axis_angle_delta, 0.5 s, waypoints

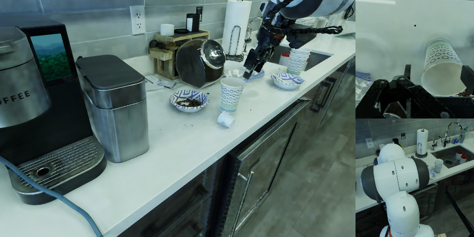R 564 29 154, 24 2 -97, -31 95 -5, 72. Camera 91 566 404, 74 -40 -55, -46 -89 2

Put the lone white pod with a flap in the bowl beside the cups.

position: -4.0 10.4 -0.5; rotation: -0.62 -0.40 0.68 3.6; gripper: 7.2
